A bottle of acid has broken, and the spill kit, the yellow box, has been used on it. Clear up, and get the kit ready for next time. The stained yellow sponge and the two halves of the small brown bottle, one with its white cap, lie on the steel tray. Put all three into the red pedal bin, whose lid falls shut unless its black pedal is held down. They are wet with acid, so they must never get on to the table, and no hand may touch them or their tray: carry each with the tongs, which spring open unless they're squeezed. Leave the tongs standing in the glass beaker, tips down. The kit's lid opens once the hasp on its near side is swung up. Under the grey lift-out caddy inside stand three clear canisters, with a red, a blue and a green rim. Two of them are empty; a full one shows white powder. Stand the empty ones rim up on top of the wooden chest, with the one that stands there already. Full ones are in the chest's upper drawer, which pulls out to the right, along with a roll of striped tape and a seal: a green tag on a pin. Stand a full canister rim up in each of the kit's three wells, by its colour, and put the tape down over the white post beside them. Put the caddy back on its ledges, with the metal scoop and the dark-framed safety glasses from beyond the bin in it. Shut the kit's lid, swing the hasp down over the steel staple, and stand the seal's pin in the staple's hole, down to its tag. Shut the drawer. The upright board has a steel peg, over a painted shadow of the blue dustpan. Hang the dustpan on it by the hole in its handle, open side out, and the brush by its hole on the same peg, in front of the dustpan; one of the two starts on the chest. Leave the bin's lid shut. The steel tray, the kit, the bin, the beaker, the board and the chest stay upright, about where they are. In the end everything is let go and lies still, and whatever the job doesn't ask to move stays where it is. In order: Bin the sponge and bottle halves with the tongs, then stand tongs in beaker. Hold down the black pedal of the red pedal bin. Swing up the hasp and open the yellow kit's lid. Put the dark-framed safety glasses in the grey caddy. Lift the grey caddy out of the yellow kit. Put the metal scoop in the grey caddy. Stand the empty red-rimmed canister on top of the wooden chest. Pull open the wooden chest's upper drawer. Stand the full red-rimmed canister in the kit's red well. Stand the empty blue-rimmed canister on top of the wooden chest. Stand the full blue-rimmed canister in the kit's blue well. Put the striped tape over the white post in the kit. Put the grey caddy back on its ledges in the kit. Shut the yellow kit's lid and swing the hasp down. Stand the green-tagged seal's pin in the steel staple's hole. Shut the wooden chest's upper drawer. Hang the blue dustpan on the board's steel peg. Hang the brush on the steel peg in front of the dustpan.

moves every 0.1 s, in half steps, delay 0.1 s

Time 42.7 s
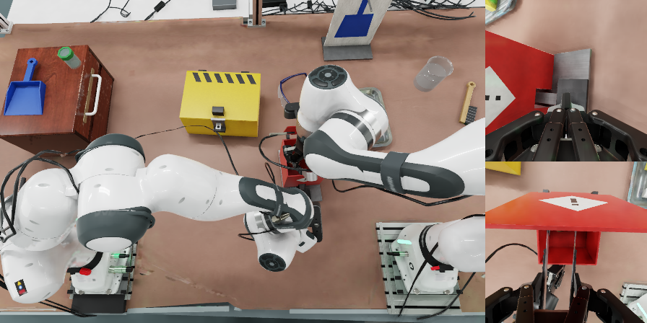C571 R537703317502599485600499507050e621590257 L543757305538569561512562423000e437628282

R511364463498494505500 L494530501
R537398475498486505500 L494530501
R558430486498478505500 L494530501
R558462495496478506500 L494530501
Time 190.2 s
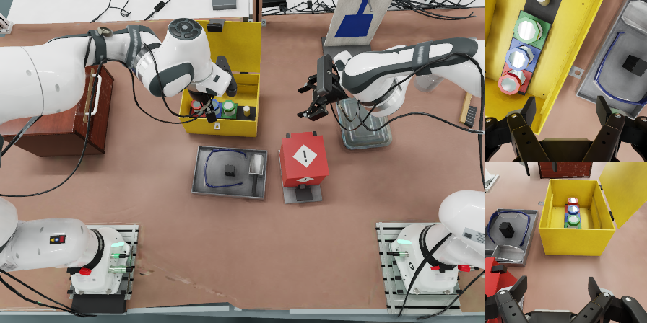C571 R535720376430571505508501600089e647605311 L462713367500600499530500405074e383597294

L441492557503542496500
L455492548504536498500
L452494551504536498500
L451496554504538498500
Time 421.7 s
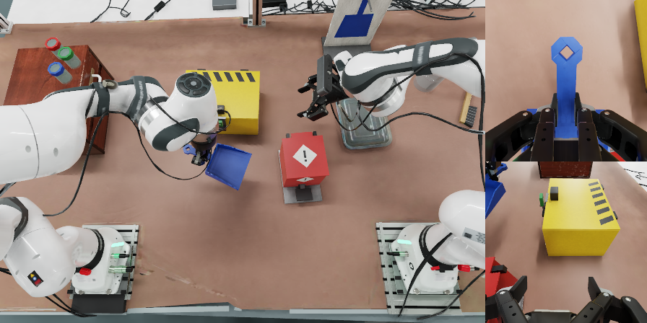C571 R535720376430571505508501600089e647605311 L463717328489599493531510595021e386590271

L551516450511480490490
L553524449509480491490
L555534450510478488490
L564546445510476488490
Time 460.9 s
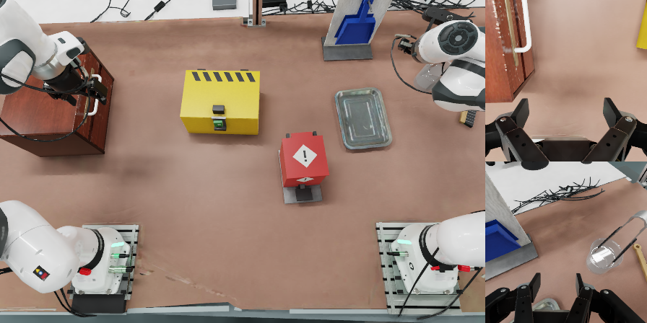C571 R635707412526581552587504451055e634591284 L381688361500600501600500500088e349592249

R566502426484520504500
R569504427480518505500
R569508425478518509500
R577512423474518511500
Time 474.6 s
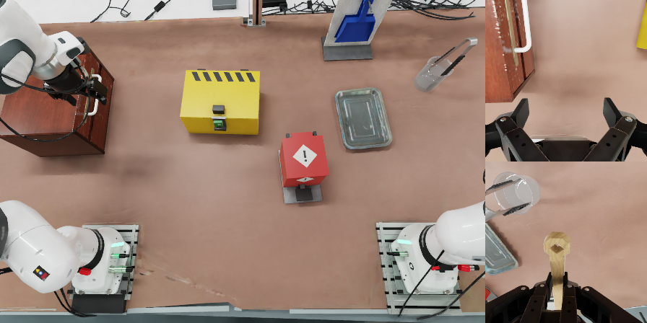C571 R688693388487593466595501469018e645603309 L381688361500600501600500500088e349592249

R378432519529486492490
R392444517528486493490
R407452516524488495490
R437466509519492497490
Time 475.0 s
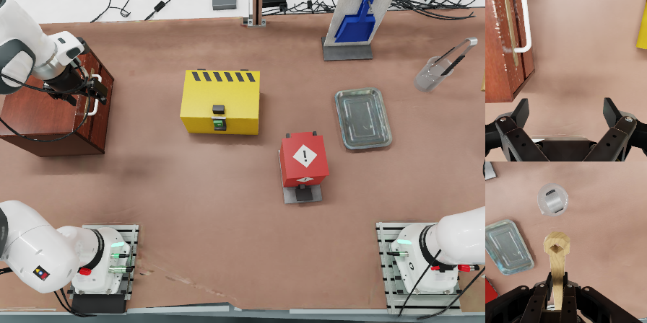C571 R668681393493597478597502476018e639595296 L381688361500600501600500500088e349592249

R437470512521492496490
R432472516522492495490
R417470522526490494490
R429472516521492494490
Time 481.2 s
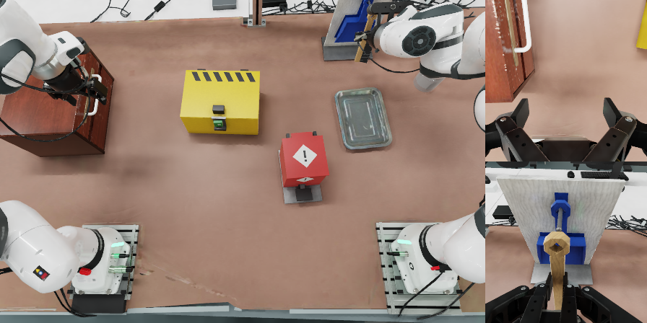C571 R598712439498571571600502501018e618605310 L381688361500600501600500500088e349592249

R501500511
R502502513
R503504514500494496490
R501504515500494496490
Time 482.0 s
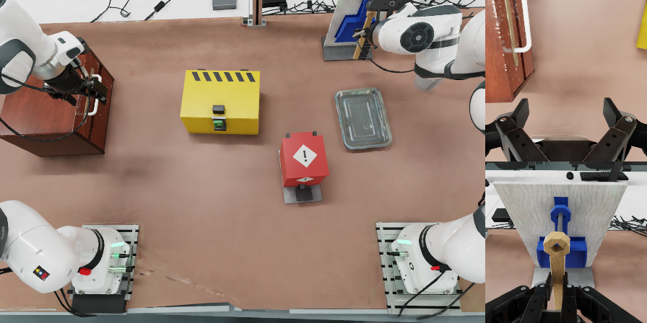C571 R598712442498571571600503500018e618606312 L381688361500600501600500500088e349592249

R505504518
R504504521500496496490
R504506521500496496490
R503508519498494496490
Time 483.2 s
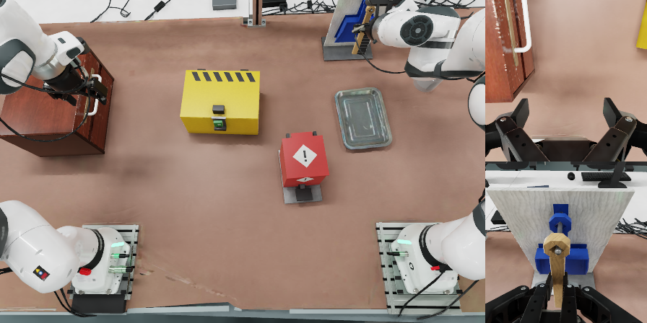C571 R598713447497571571600503501018e619608315 L381688361500600501600500500088e349592249

R504504504
R504504503
R503504501
hold
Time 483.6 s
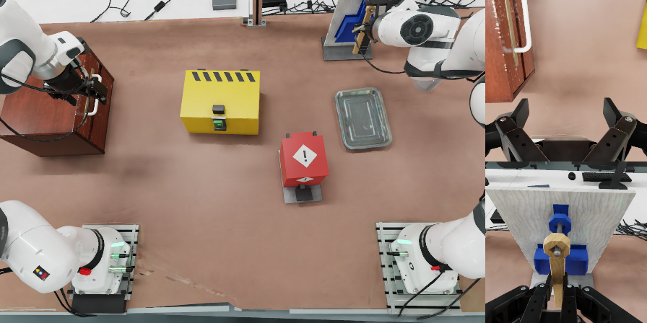C571 R598713448497571570600502502018e620608315 L381688361500600501600500500088e349592249

hold
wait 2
R498502505
R499504512500502500490
R497504517
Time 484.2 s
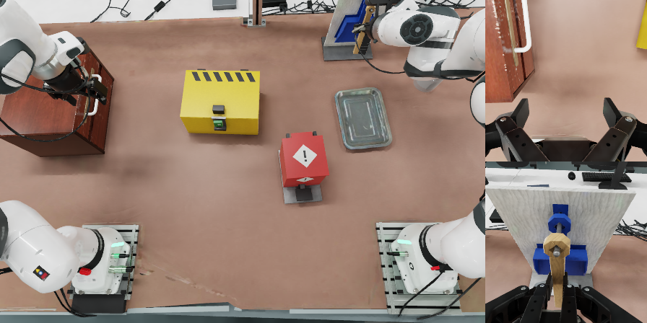C571 R599713448498571570600501502018e620608315 L381688361500600501600500500088e349592249

R497504517
R497504513
R497502508
R497502504
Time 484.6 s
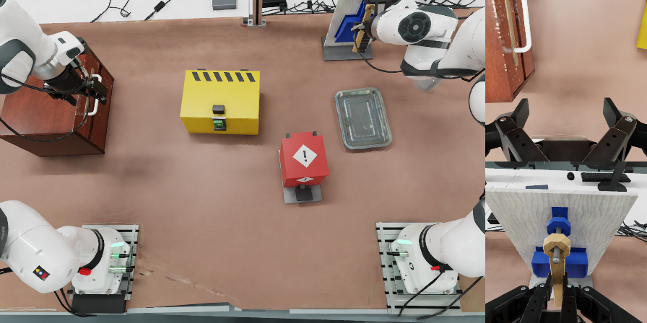C571 R598713450498571571600501501018e620609316 L381688361500600501600500500088e349592249

hold
hold
hold
R498502501500500500533
R498502501500500500533
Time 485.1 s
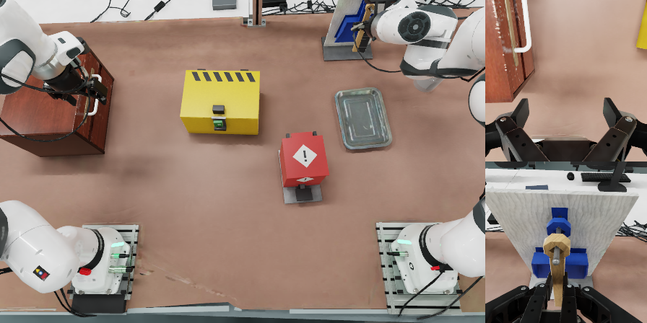C571 R598713450498571571600501501018e620609317 L381688361500600501600500500088e349592249

R498502501500500500533
R501500502500500500522
R504494503502502499510
R505492502
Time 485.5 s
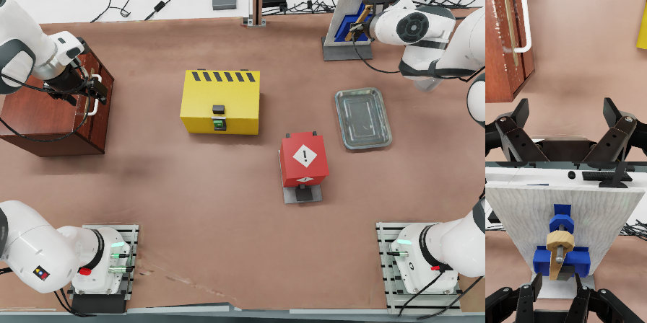C571 R598714450498571570600501502051e620610317 L381688361500600501600500500088e349592249

R504494500
R504496498
R501496497
R498498496
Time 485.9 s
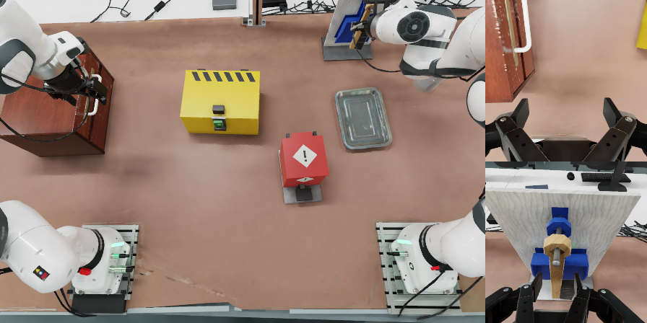C571 R598714451499571571600501501051e620610317 L381688361500600501600500500088e349592249

R498498496
hold
hold
hold
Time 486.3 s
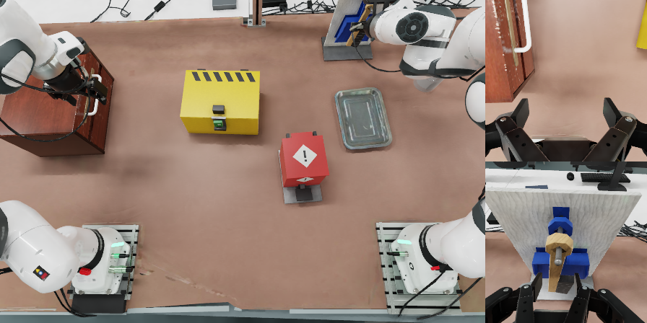C571 R598714451499571571600501501051e619610317 L381688361500600501600500500088e349592249

R503492474
R501486448
R499480427
R498476411
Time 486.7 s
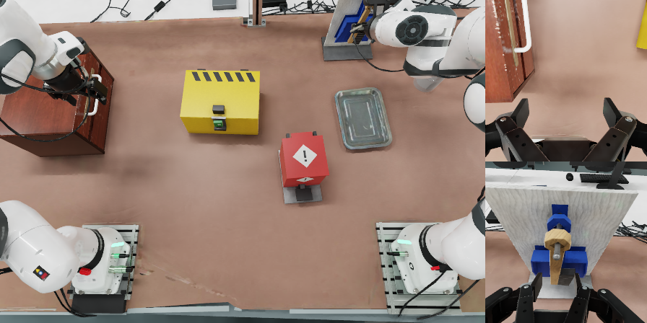C571 R599714449500570571600499501051e618609315 L381688361500600501600500500088e349592249

R500480420
R501484423496500504500
R504488428
R504494437
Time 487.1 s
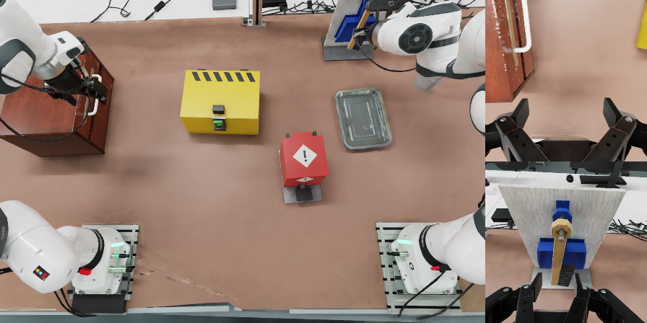C571 R598710440499570572600500501051e617604309 L381688361500600501600500500088e349592249

R502494443496500502538
R502494447498500501538
R500496451498500501537
R500494455498500501524
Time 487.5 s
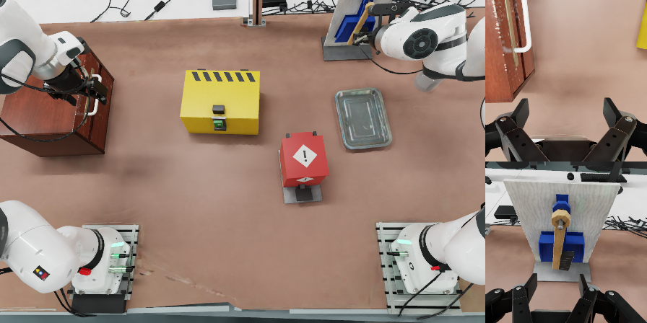C571 R599710435499570571600501501076e619602306 L381688361500600501600500500088e349592249

R498494456498500501512
R499496458
R498496461
R498496461
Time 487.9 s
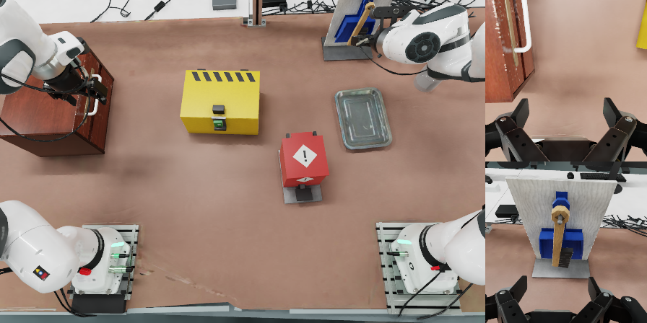C571 R599710433498570571600501502089e620601305 L381688361500600501600500500088e349592249

R496496466
R495496469
R497496472
R496496475
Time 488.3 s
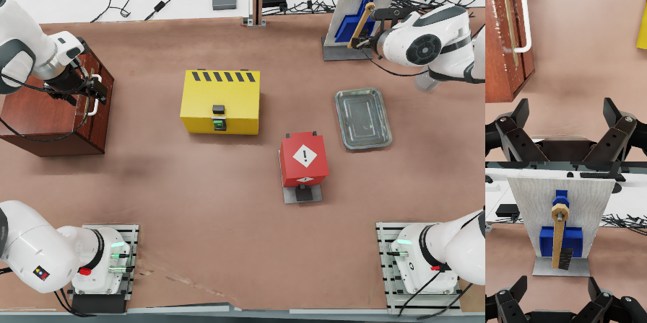C571 R599710431498570571600501501089e620600304 L381688361500600501600500500088e349592249

R496496475
R497498477
R498496479
R501496484
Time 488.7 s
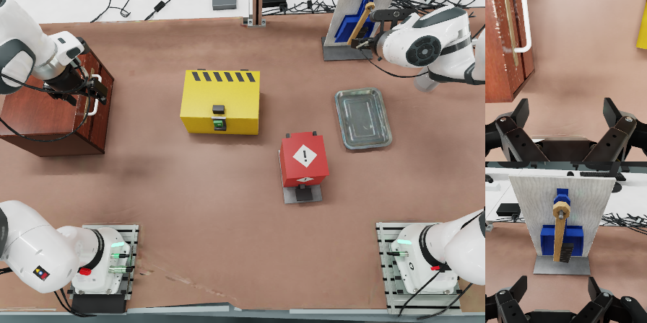C571 R598710430498570571600501501089e621599303 L381688361500600501600500500088e349592249

R503496492
R504500498
R504502503
R503504505
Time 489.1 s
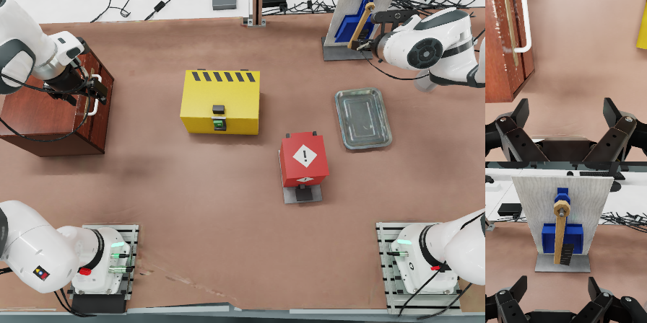C571 R598709428498570571600502501089e622598301 L381688361500600501600500500088e349592249

R503504505
R501502506
R498502505
R498502505
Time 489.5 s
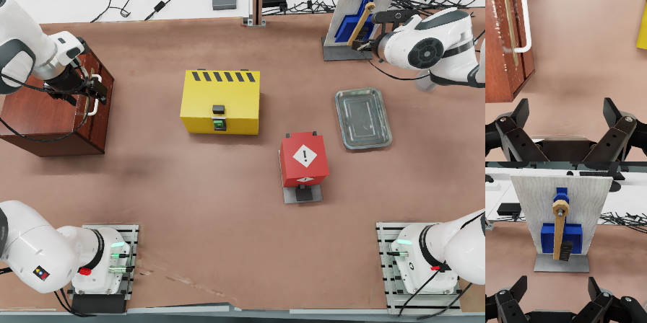C571 R599709428499571571600501501089e622598301 L381688361500600501600500500088e349592249

R497502504
R497502504
R498502505
R498502505
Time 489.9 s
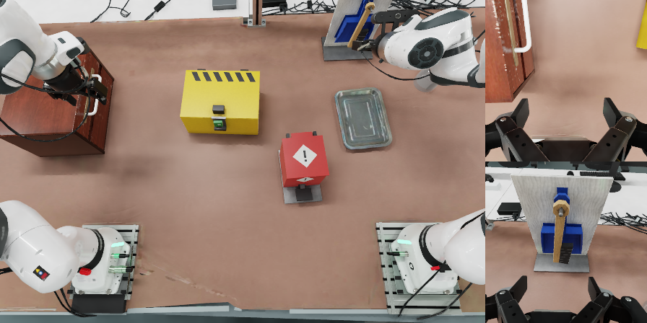C571 R599709428498571571600501502089e622598301 L381688361500600501600500500088e349592249

R498502505
R498502505
R498502505
R498502505
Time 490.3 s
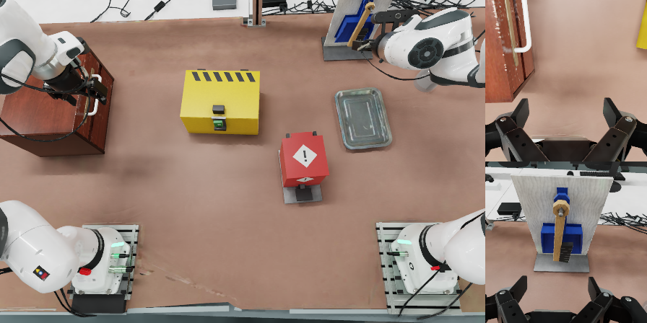C571 R599709428498570571600501501089e622598301 L381688361500600501600500500088e349592249

R497502504
R497504504
R498504501
hold
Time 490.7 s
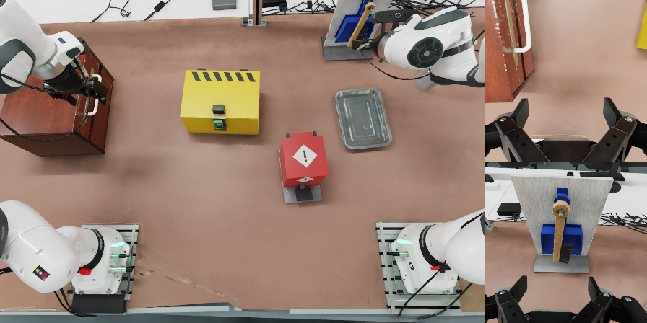C571 R599709428499570571600501501089e622598301 L381688361500600501600500500088e349592249

hold
hold
hold
hold
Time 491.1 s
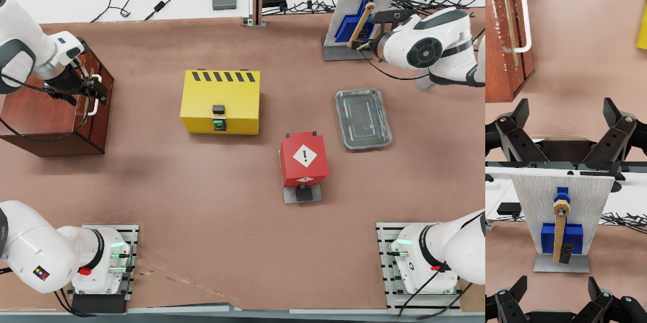C571 R599709428498571571600501502089e622599302 L381688361500600501600500500088e349592249

hold
hold
hold
hold
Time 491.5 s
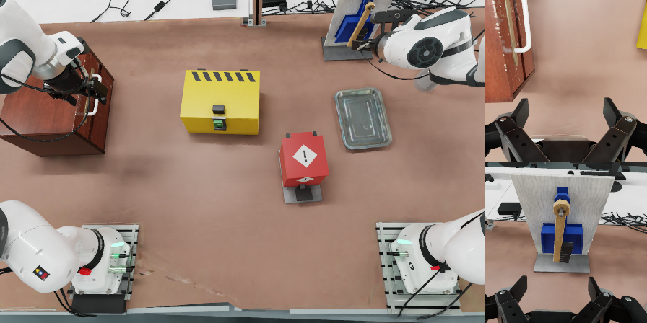C571 R599709428498571571600501502089e622599302 L381688361500600501600500500088e349592249

hold
hold
hold
hold
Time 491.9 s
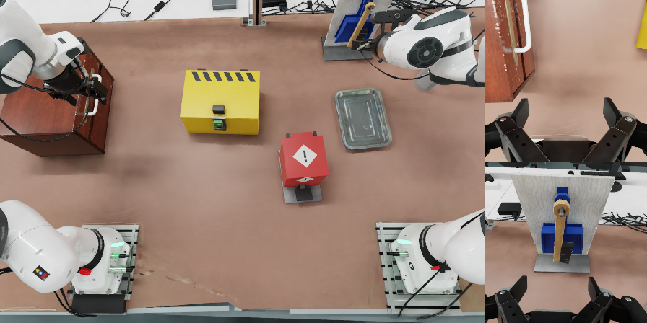C571 R599709428498571571600501502089e622599302 L381688361500600501600500500088e349592249

hold
hold
hold
hold
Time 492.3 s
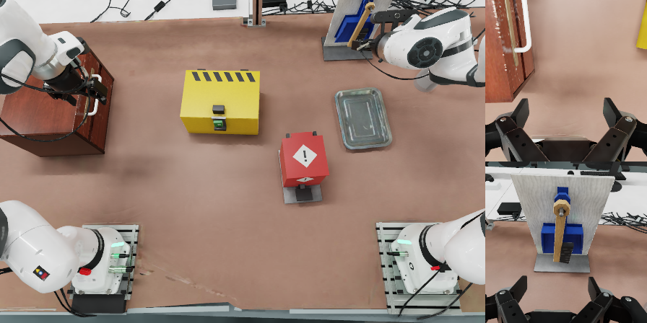C571 R599709428498571571600501502089e622599302 L381688361500600501600500500088e349592249

done
